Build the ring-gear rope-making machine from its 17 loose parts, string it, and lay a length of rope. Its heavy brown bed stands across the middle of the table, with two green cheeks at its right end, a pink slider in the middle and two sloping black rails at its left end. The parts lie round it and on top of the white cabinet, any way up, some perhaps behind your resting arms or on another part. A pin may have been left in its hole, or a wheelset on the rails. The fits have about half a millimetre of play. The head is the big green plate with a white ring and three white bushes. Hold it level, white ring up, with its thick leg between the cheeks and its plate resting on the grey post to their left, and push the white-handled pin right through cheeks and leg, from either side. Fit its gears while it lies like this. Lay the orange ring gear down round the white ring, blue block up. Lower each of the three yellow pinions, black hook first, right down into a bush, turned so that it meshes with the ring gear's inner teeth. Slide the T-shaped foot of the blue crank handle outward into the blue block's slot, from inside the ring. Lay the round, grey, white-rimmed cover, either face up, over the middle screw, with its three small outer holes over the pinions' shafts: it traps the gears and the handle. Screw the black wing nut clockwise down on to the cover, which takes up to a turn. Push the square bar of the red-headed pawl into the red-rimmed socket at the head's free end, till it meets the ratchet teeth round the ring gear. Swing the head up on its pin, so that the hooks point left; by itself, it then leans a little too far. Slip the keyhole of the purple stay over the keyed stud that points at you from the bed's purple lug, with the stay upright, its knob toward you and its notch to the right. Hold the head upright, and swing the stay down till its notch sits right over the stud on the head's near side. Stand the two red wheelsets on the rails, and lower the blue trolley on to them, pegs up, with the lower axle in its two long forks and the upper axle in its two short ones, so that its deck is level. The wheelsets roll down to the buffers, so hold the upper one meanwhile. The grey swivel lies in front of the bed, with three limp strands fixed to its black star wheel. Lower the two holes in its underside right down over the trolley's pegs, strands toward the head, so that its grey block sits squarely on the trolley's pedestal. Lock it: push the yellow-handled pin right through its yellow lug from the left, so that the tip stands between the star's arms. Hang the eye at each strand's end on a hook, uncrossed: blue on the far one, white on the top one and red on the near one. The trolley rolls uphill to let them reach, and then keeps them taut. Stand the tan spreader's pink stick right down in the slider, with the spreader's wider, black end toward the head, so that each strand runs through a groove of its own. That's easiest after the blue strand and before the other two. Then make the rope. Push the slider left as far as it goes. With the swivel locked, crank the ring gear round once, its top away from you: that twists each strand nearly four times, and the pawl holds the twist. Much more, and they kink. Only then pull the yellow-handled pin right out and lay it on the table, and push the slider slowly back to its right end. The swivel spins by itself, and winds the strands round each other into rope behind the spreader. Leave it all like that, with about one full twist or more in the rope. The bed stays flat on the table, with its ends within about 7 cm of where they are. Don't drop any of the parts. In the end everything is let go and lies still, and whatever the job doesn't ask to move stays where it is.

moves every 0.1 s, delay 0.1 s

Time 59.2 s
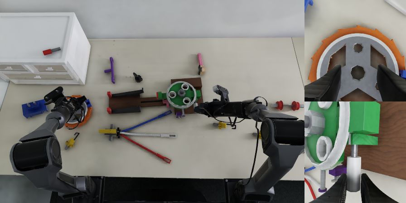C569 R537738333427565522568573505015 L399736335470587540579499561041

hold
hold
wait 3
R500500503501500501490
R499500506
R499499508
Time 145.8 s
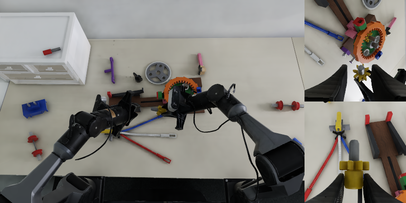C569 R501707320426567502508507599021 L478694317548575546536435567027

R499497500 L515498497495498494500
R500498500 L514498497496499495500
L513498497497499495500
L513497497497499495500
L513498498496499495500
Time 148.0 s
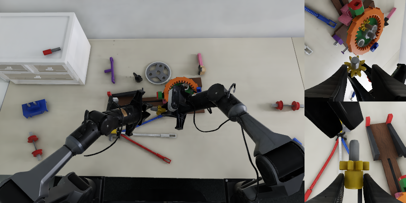C569 R501706320425566501508507599021 L489697319555571544528435570027

L506511502
L505509501
L504509501
L504509502
L504509502499500499500
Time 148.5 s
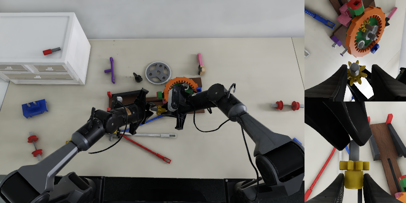C569 R501706320425566501508507599021 L492700321555571544528434570027

L503507500
L501505499
L500504498
L499504497
L499504497
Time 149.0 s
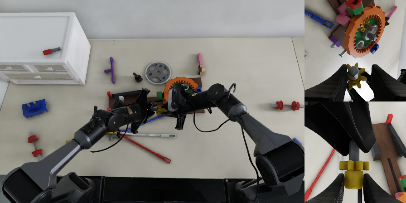C569 R501706320425566501508507599021 L493701322556570545528434569027

L499504497
L499503498
L499502499
hold
hold
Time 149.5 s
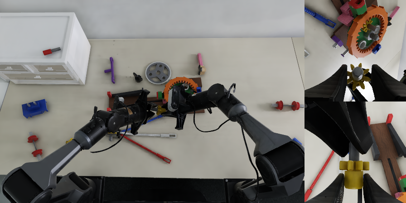C569 R501706320425566501508507599021 L493702321556571544528435571027

L500500500500499500473
L500499500500499500473
L500499500500500500488
L500499501500500500489
L500499501501500500489
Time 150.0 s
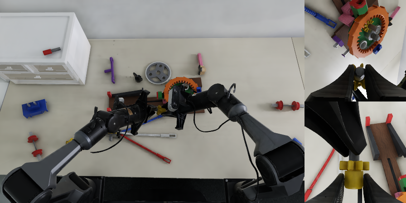C569 R501706320425566501508507599021 L492702321555571544528435571012

L500499501500500500489
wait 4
R500500500500500500514
R500500500500500500514
R500500500500500500511
hold
hold
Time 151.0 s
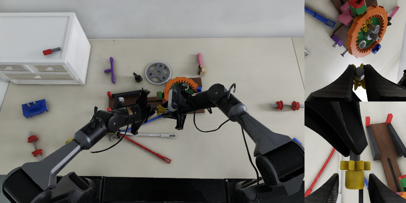C569 R501706320425566501508507599034 L493702321556571544527435571012

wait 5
R508492500
R517485499
R530483501500504501500
R540486504500508501500
R536493504500508500500
R537499504500510500500 L507499500502504503490
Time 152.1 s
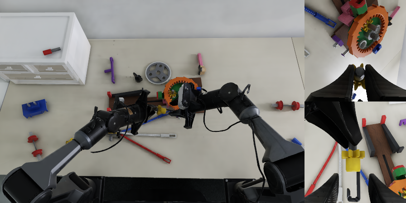C569 R510700320423564505513507599034 L493702321556571543528435571012

R540502504501513500500 L513498501504509506490
R539503504502513500500 L515498502504511508490
R540503503502515501500 L518498501505513510490
R542503502503517501500 L519498501506514511490
R536504502502515501500 L516499501505512510490
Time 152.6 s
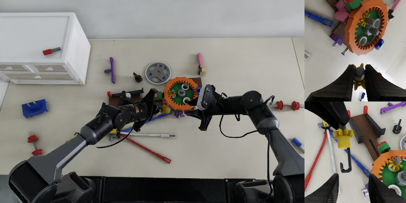C569 R525700320425563519530507595034 L498701322554574540541435564012

R537505501503516501500 L516499502506512510490
R540507500503518501500 L518499502506513512490
R532506500503514500500 L515499501505510510490
R533508498503516500500 L515499503507511511490
R537510496504519500500 L517499505508512513490
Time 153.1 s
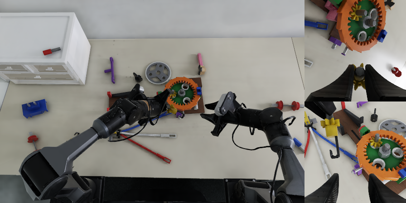C569 R539701318429561536549506587034 L504701324550579537561438550012

R541513492504522500500 L521497507510514515490
R541514491504523499500 L521497508511514516490
R528510494503516499500 L520497509512513516490
R515506499501508499500 L520496510512512517490
R507503502501503499500 L519496512513510517490
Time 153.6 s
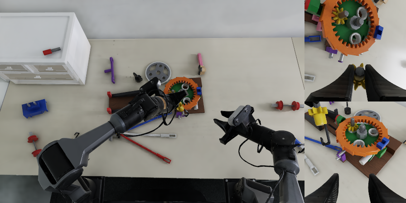C569 R552705314440558555569504572034 L513701327540583540580447528012

R505502502 L519496513514509517490
R504502502 L518497514514508518490
R504503502 L518498514514507518490
R503502501 L516500515514505519490
R502502501 L515503516514504519490
